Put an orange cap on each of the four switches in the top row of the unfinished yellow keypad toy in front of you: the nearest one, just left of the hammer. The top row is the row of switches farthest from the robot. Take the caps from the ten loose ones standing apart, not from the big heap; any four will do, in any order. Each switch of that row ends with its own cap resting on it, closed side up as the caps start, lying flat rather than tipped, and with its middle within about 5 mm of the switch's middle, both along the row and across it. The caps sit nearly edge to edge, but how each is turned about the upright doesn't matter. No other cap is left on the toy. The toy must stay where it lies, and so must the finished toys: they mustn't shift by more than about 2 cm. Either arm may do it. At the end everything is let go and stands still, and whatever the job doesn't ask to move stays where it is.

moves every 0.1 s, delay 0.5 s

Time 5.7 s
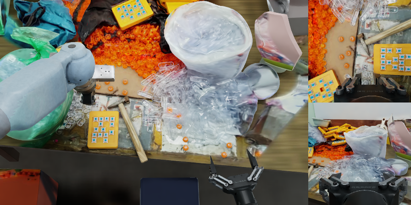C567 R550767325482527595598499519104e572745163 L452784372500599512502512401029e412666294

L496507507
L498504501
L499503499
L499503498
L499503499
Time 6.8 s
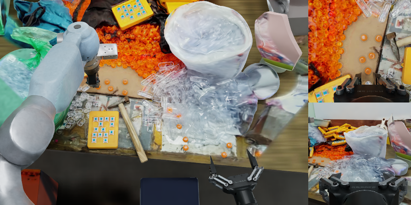C567 R550767325482527595598499519104e572745163 L452795389500600510509509401029e432684302

hold
L499506501
L498513502
L500515500
L500513499
L500507500
L500505499
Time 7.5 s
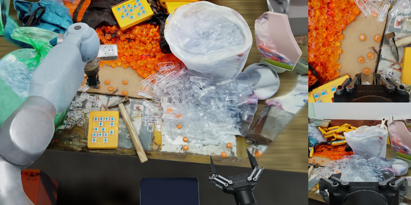C567 R550767325482527595598499519104e572745163 L451795389500600509509509401029e432685302

L501502499
L501502499
L501502499500500501481
L501502499500500501481
L502501499500500500487
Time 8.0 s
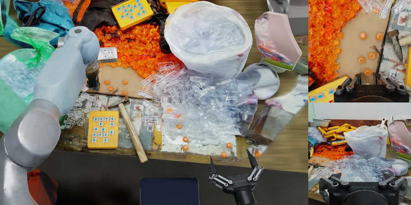C567 R550767325482527595598499519104e572745163 L451800389500600509510509401029e434689302

L501501499500500500494
L500501499500500500494
L500500499500500500494
L500496499500500500504
L500492499
